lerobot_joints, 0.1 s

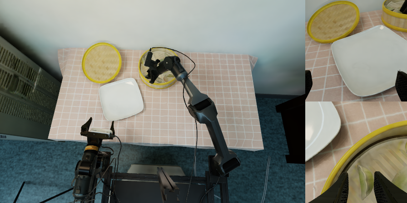R joints 30 150 -142 27 63 -55, 476 80 66, 13 54 -83, 98 -22 1, 30. L joints -4 -1 0 2 26 5, 172 290 139, 93 -2 -38, -8 -99 -15, 99. Camera 26 34 917, 32 1 -95, 4 -100 0
{"right_j1.pos": 30.0, "right_j2.pos": 150.0, "right_j3.pos": -141.5, "right_j4.pos": 27.1, "right_j5.pos": 63.2, "right_j6.pos": -55.1, "right_grip.pos": 30, "left_j1.pos": -3.9, "left_j2.pos": -0.6, "left_j3.pos": 0.3, "left_j4.pos": 1.8, "left_j5.pos": 25.8, "left_j6.pos": 4.7, "left_grip.pos": 100}

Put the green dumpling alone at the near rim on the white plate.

{"right_j1.pos": 30.0, "right_j2.pos": 151.3, "right_j3.pos": -140.6, "right_j4.pos": 26.9, "right_j5.pos": 60.3, "right_j6.pos": -55.3, "right_grip.pos": 29, "left_j1.pos": -3.9, "left_j2.pos": -0.6, "left_j3.pos": 0.3, "left_j4.pos": 1.8, "left_j5.pos": 25.8, "left_j6.pos": 4.7, "left_grip.pos": 100}
